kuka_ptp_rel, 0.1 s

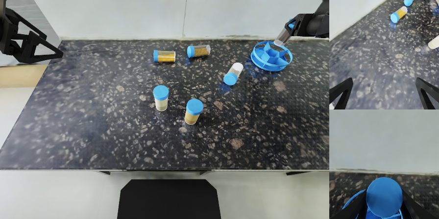R joints -60 50 63 -53 -73 2 22, 777 -469 136, 87 3 -50, 3 -100 -1, 47. L joints 30 -54 -9 97 75 -30 -78, 560 329 211, 46 -48 -75, -71 -70 1, 99. Torso joints 60. Base. Camera 219 25 458, 50 0 -87, 0 -100 0

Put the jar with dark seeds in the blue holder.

R: PTP_REL {A1 -0.03, A2 0.03, A3 0.05, A4 -0.05, A5 -0.13, A6 -0.09, A7 -0.07}
R: GRIP(2.7)
